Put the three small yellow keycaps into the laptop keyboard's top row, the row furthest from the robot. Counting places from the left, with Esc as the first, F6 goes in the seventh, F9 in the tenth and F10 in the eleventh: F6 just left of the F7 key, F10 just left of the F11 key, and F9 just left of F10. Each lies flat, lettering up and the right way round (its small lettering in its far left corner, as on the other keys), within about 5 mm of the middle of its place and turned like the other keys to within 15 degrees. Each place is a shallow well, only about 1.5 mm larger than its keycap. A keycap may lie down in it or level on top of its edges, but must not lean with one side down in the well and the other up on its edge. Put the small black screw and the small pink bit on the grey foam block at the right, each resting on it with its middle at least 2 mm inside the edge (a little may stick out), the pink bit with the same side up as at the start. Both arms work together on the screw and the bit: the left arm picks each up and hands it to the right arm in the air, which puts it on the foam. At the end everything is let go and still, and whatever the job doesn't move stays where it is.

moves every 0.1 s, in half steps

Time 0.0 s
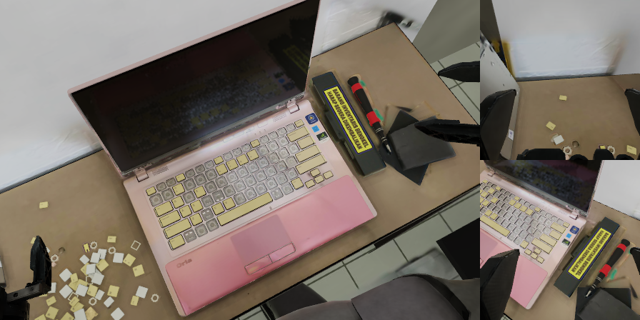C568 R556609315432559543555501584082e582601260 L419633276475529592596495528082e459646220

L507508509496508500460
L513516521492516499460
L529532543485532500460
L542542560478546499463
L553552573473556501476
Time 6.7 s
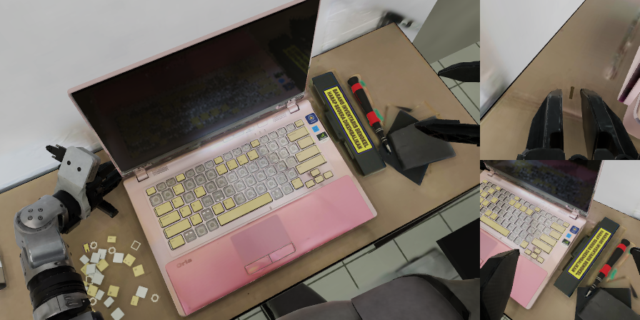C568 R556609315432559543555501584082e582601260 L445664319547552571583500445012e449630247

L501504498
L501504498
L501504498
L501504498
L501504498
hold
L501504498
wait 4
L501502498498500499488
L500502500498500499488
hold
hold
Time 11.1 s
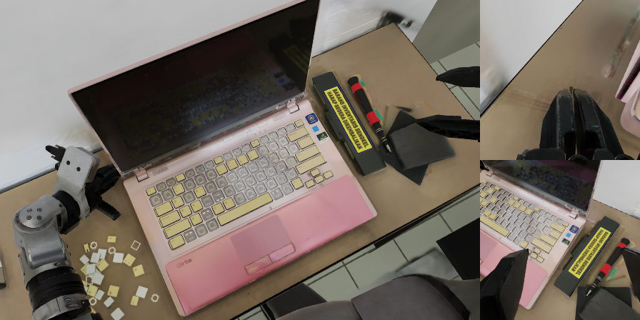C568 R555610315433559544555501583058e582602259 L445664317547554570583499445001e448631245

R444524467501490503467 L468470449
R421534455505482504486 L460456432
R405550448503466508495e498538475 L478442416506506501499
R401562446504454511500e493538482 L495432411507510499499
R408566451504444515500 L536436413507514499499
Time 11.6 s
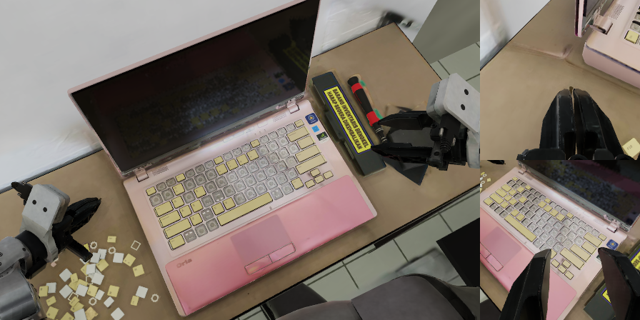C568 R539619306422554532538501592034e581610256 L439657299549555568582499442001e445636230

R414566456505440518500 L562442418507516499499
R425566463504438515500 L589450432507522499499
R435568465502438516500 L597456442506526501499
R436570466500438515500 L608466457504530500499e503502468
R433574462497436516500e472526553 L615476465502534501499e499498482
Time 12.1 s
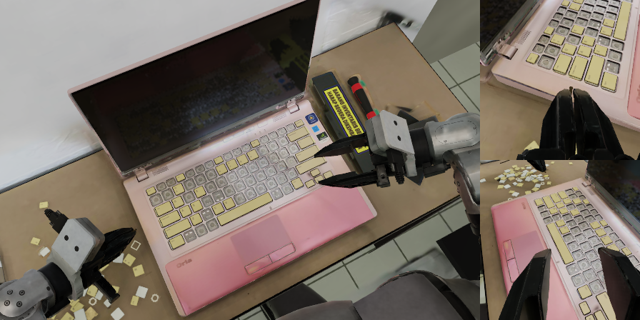C568 R525631301409541498498500600034e577620261 L457649287559553561572500430001e447639218

R428574456494438513500e469524556 L621486478500534500499
R424572449493440512500 L624492486499532497499
R412564442493450512500 L622498496499526497499
R409560439493458510500 L614504504500518500499
R421546442496470505500e465522524 L592508509497510501499
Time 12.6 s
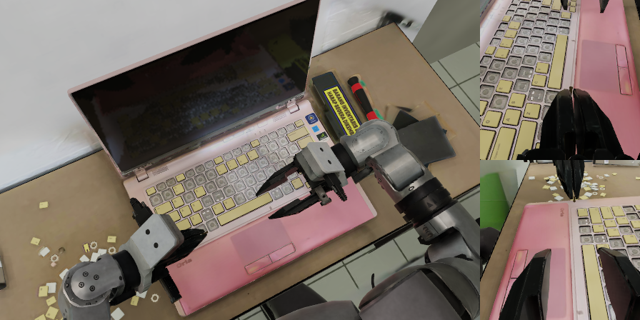C568 R506646292414530460458500591034e566629273 L485646286572552546553501415001e450641224

R436530452497480501500e478508521 L571510511
R461516465498490499500 L543510508
R471500476498494504500 L524508504
R484496487 L508504501
R491496492 L504500502
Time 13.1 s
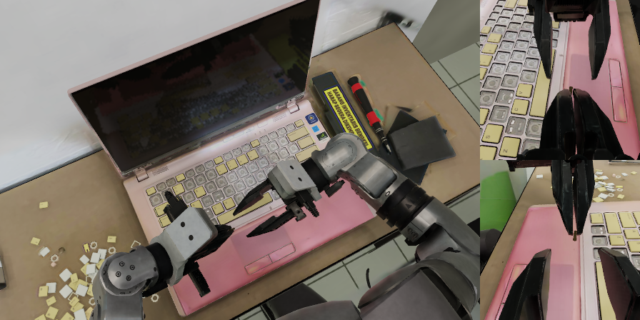C568 R500650287416531455453502588034e564630275 L493648287572553544552500414001e453642228

R494494493
R493494495
R493494495
R493494495
R493494495
R493492495
R495494496
R497496497
hold
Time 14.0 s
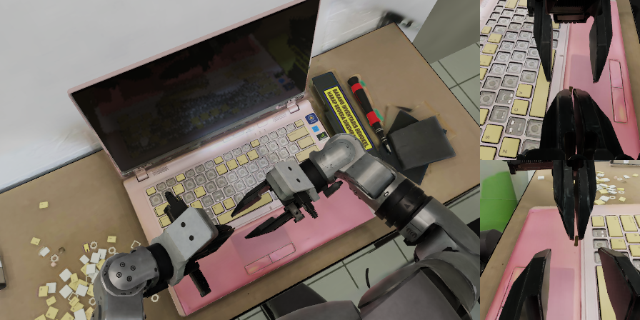C568 R499649286417531454452501588034e563630275 L493648287572553544552500415001e453642228

hold
hold
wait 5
Le475484498
Le449468497
L509498495499506497499e435452500
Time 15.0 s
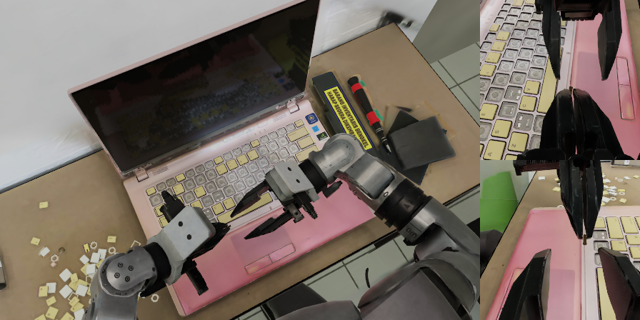C568 R499649286417530454452501588034e563630275 L492648288570554546554502416001e449640228

L511498494498504495499e450458500
L511500494497504492499
L509498495498502495499
L504498502
hold
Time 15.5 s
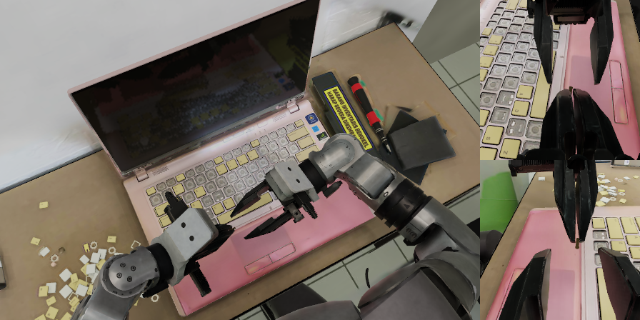C568 R499649286417530454452501588034e563630275 L493648287572553545552501415001e443635228

hold
hold
R496502500
R492504499
R491504500
R496506500
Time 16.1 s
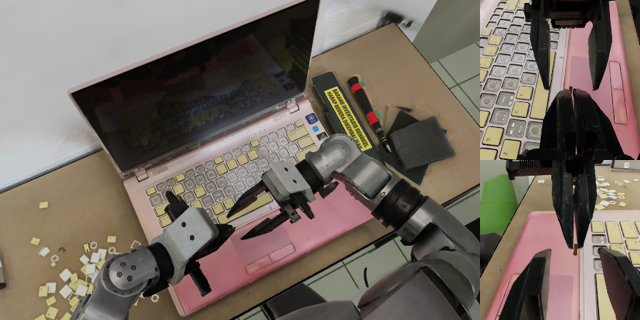C568 R497649286416529453451500587034e563631275 L493648287572553544552500415001e443635228

R497508501
R499508502
R501506503e504492506
R503506503e505492504
hold
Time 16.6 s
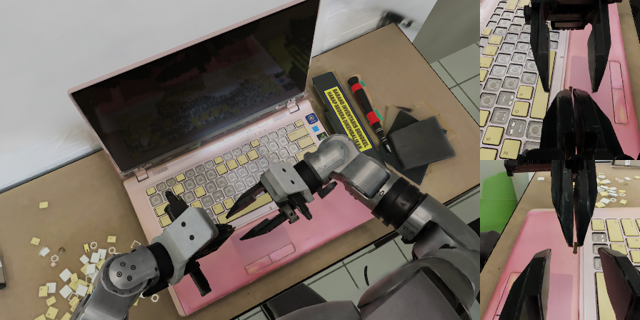C568 R497649286417530453451501587034e563630276 L493648287572553544552500415001e443635228

hold
hold
hold
R500500500500502500465
R500500500500500500465
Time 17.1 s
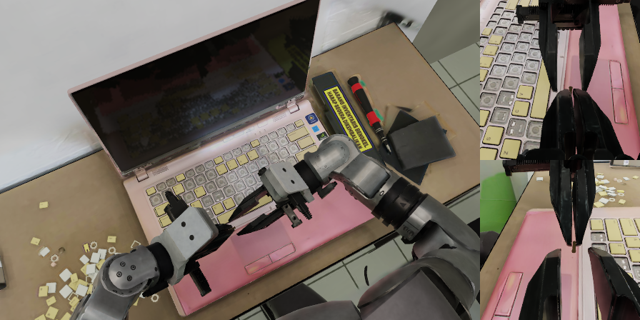C568 R497649286417530454452501588019e563630276 L493648287572553544552500415001e443635228

R500500500500500500480
hold
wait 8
L500500500500500500514
L500500500500500500513
L500500500500500500509
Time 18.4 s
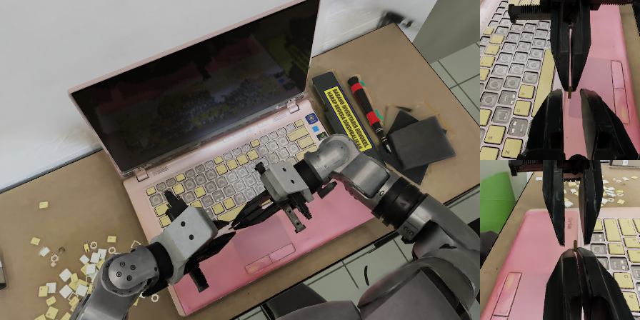C568 R497649286416530454452500588002e563630276 L493648287572553545552501415012e443635228

hold
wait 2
R518496508500504500499 L487494494501498498500
R534492517500506500499 L474486489501494498500
R566484533501524498499 L451478487504478495500
R588480545501540498499 L436474492508464492500
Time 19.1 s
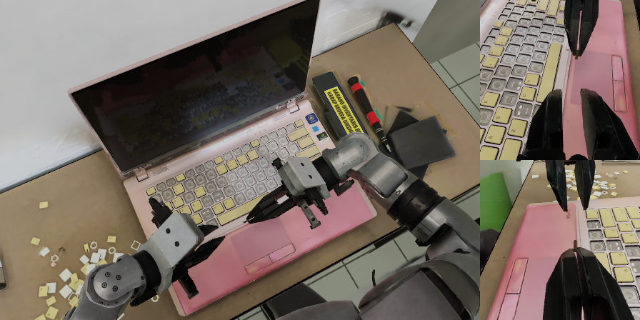C568 R505649289413531461460503592002e567627272 L487646285569552550559499419013e442635223

R597478547503554499499 L426482500510450491500
R592472549506562501499 L424482510512444492500
R591474546509568500499e549448421 L426486514513442495500
R590472548510570498499 L426490514513440495500
R588476545508572497499 L430498506512438497500
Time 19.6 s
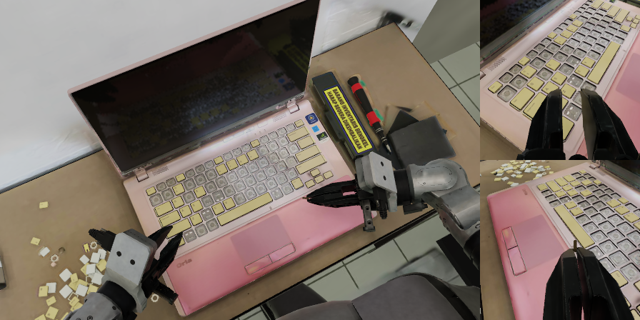C568 R526646296406534507509504600002e579617255 L471645285545544578587498451013e448638209

R588478545508574497499 L427502503511438500500
R587482540506574496499 L425502496509438504500
R588484538504574495499 L425504492507438503500
R591488537500574496499 L428508484506438502500e541508466
R593492536498576495499 L428512480503438503500e539506471
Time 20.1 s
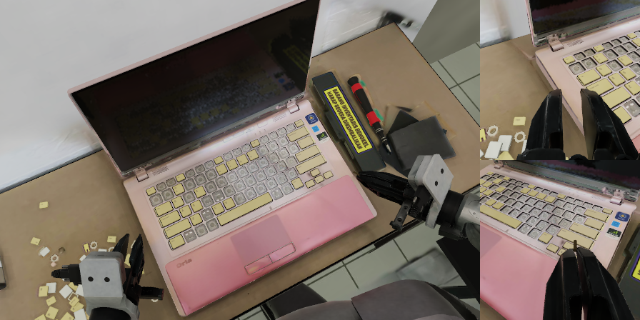C568 R544644303426536557562501578002e580611239 L455648283503540592600499497013e458642201

R597494538498576495499e487494451 L431514474501440503500
R601498538498574495499e486500461 L434516471499440502500
R610506543496572494499 L431520468497440501500
R617512547494570493499 L432520466495440502500
R618526554493554495499 L430526465492440499500
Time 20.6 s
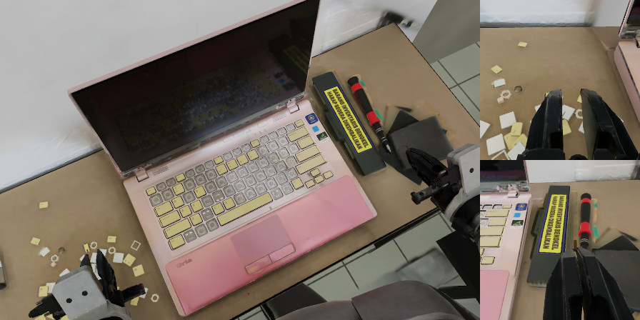C568 R561644312463537585592501540002e578612233 L442651277465540585592499538013e468644199

R619538558493538495499 L431532463488440497500
R602558555495522496499 L431536468483444493500
R585570546495512496499 L436538472479450489500
R558576527494504493499 L452538479479466484500e494512554
R539572515493502491499 L471538485478480482500e487506545
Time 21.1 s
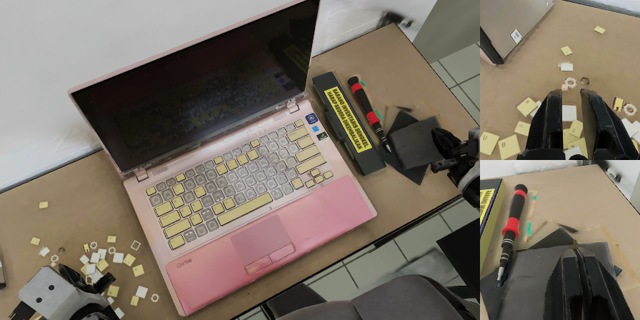C568 R578655327477537590597503524002e577622248 L426657271438552558568500573013e472648210

R525552502493502491499 L490528493484492487500
R517532496494500493499 L499518497491498492500
R513518490494500493499 L505512498493500495500
R508508492 L506504501
R508504492 L508502501
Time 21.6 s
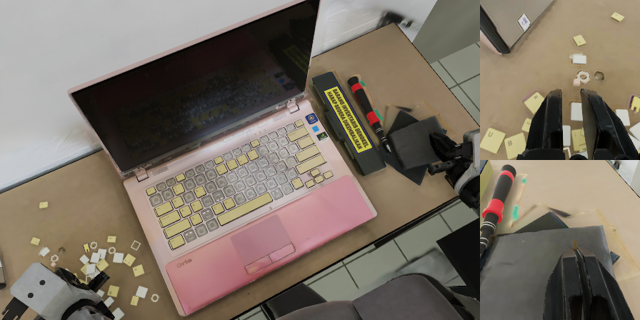C568 R579660328477539589597502524002e575625251 L425660270439559553565500576013e471649214

R508504492 L508502501
R508504492 L507502503
R508504492 L507500503
R508504492 L507500503
R508504492 L507500503
R508504492 L507500503
R508504492 L507500503
R508504492 L507500503
R508504492 L507500503
R506502496 L506500502
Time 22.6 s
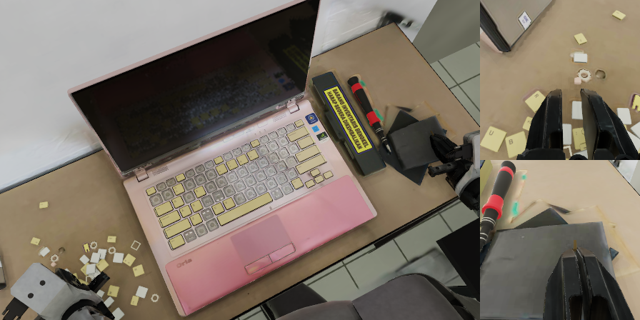C568 R580661327478540589597501524002e575624251 L425660270439559552565501576013e471649214

R503500499 L506500502
L506500502
L506500502
L507500503
L507500503
L506500502
hold
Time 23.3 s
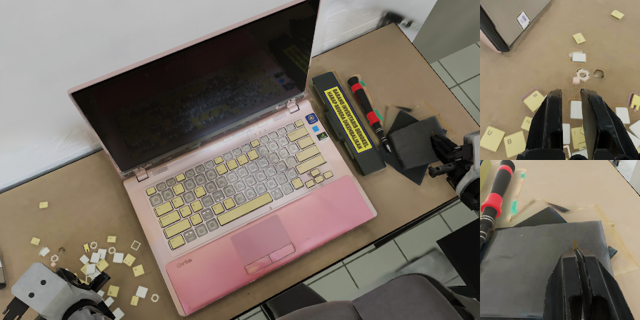C568 R580661327478540589597500524002e575624251 L425660270439559553566501575013e471649214

hold
hold
hold
hold
hold
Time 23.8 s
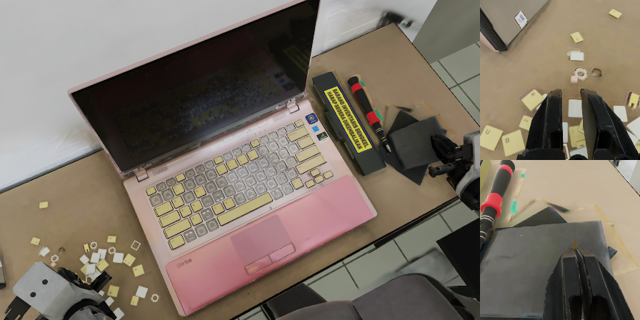C568 R580661327478540589597500524002e576624251 L425660270439559553566501575013e471649214

hold
R502500501500500500533 L497502503500502500500
R500500500500500500533 L496506505
R502484494500500500523 L493512512500506500500
R505470489 L491516516500508500500
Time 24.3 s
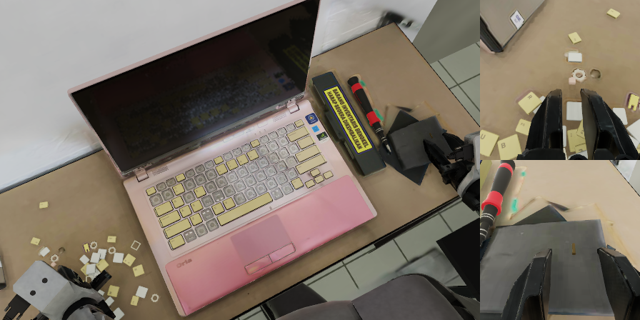C568 R580661326478541588597499524033e576624250 L425661271440559554567500574013e470649214

R507456473 L489516515499506502500
R510450463505502504500 L490516513
R508462466505502504500 L492510509
R504474480504502506500 L493506506
R503486493 L495502502
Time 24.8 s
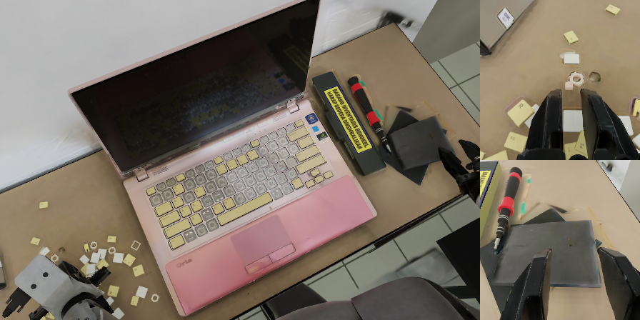C568 R582653319478541588597499524033e578618243 L424664274441559556569500572013e468648213

R503492497 L496500500
R503496499
R503498497
R503498497
R505498498
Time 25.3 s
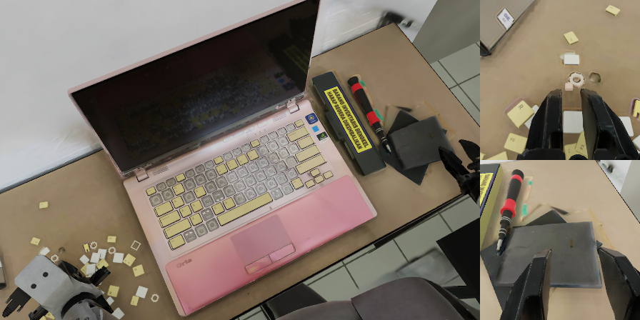C568 R582653319478541588597499524033e578618242 L424664274441559556569500572013e468648213

R505498498
R505498498
R505498498
R505498498
R505498498
R505500498
R505500498
R505500498
R505500498
R505500498
R503498499
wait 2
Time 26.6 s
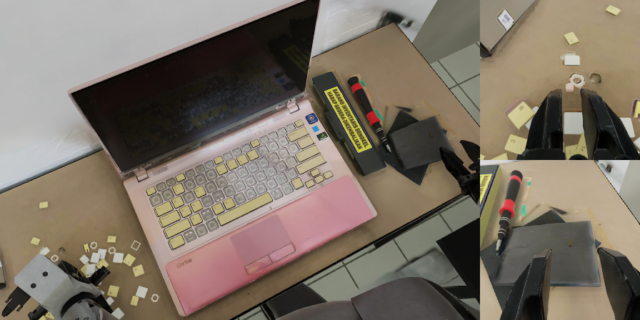C568 R582653319478541589597500524033e578618242 L423664274441559556569501572013e468648213

hold
L499500502
L497502501
L497502501
L497502501
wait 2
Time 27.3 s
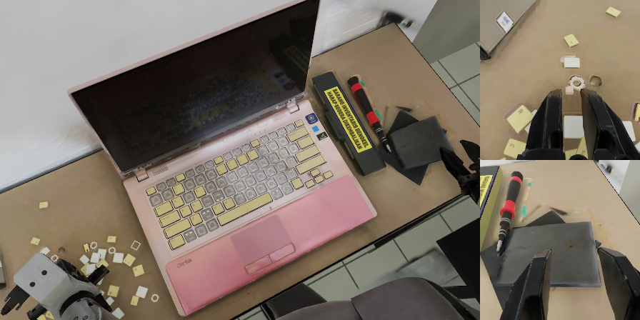C568 R582653319478541589597500524033e578618242 L423664274441558556569501572013e468648214

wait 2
L499500497
L501496498
L501498498
L501500498
hold
L501502498
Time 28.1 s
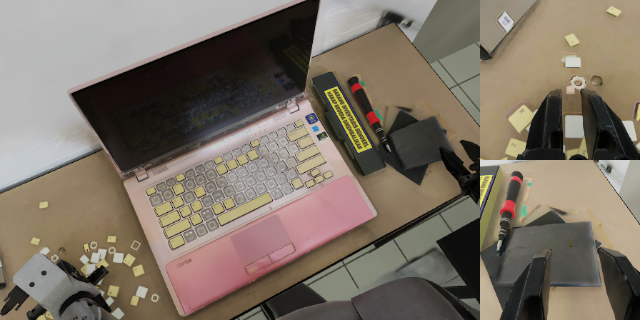C568 R582653319478541589597500524033e578618242 L423664274441559556569501572013e468648214

hold
hold
hold
hold
L503500499500502500493
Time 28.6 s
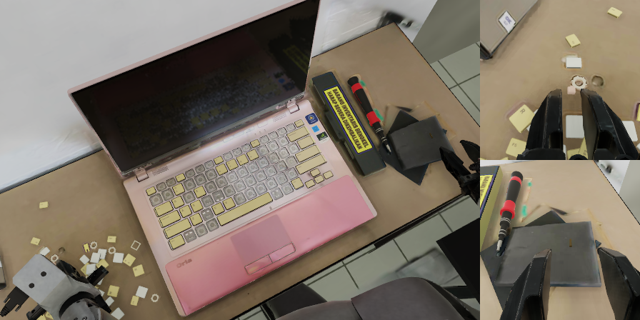C568 R582653319478541589597500524033e578618242 L423664274441558556569501572013e468648213

L501500498500502500493
hold
hold
L502498501
L501494503
L501494503
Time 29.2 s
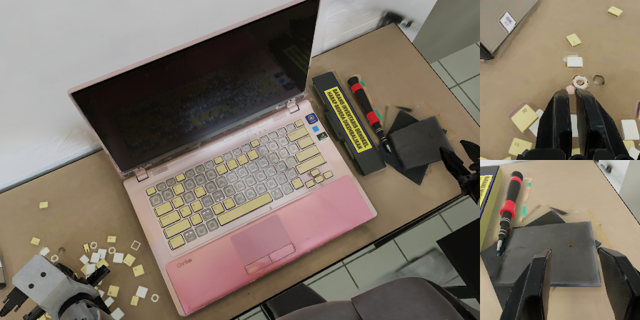C568 R582653319478541589597500524033e578618242 L423664274442559556570501572005e467648213

L501494503
L501496503
L501496503
L499494502
L499494502
L499496502
L499496502
L499496502
L498494504
L498496504
L498496504
L499496502
L499496502
L499494502
L499496502
L499496502
L499494502
L499496502
L499496502
L498496504
L499494502
L499494502
L499496502
L500494504
R488492493 L504480502507500505500
R476484485500498500500 L506464501513502510500
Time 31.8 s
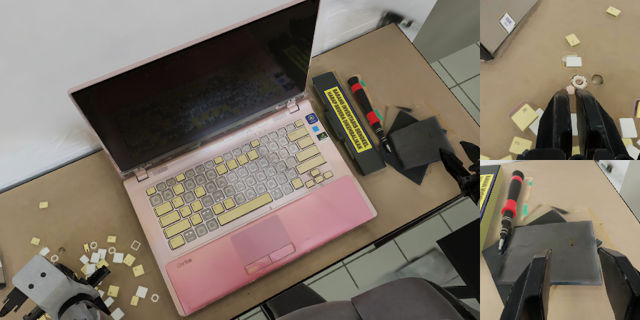C568 R582652318478541589597500524033e578617241 L423663273441558557570501571005e467648212

R440470472502484501500 L526442509520518515500
R412462462504474502500 L543426521524532519500
R389462459506456502500 L563434536522550514500
R380464461507442503500 L574452545517562507500
R381478462506430502500 L578470541506568501500
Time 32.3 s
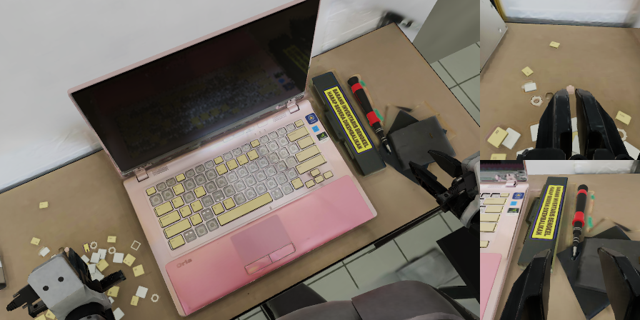C568 R563645309455538581587501549033e578612235 L433652279458545579589502546005e463645205

R389488460504426502500 L580478532502570496500
R398496464502426501500 L580482522497570497500
R403500467501424503500 L577486514497568497500
R409508469501426503500 L576486507494568498500
R413510469501426503500e501532564 L576486505495568496500
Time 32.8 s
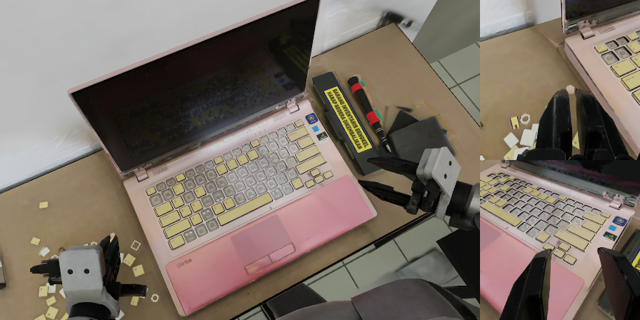C568 R542643303417534544547499588033e580613244 L450649283505549587600502493005e451639204

R414514467499426502500 L572488499494568498500
R417514466497426501500 L571490496494566498500e447458516
R416518463496426500500 L573490497493566501500
R412518462496428500500 L576490496493568501500
R407522458496432500500 L584494497493566501500
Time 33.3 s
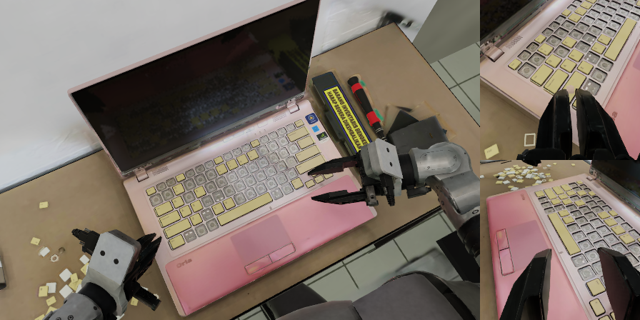C568 R523644298405530493492498600033e576621261 L468647284548554569582501443005e440631210

R403522453496432500500 L584498497492564503500
R400524448494440498500 L592500505493556506500
R398526443493446497500 L598504510495550507500
R413526445495462496500 L586508513496534505500
R426522450497474497500e467514531 L566512513496518505500
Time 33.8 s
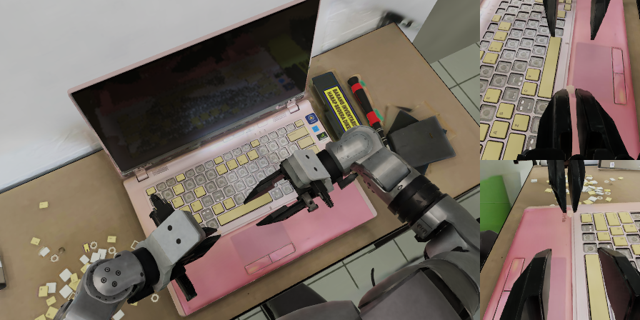C568 R502647290414529457455500590033e566628275 L490647285569558543553500415005e439631227

R455516467500488496500e485502520 L536508513497506503500
R472508479501492498500 L515502515
R487502490 L498498514
R491498496 L496494514504496500500
R492496499 L494492513506496501500
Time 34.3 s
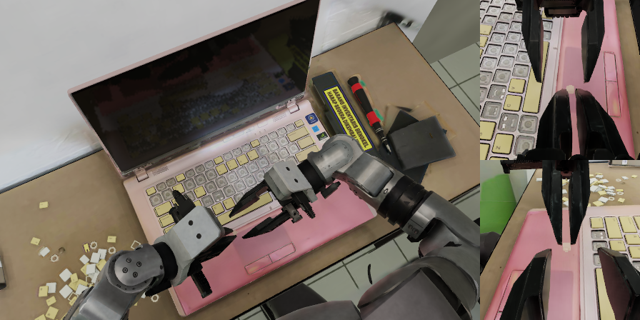C568 R498649286416530454453502588033e564628276 L494649286570559540551498414005e441632231

R494496499 L495490511506496501500
R494496499 L495490511504496500500
R494496498 L495490511
R494496498 L495490511
R494496499 L495490511
R494496499 L495490511
R494498499 L495490511
R494498499 L495488511
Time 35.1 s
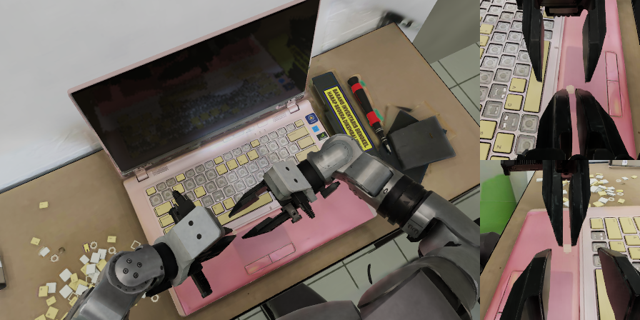C568 R498649286416529454453502588033e564628276 L494649286569560540551499414005e441632231

R494496499 L495488511
R494496499 L496490509
R494496499 L499492508
R494496499 L499492508
R494496499 L498494506
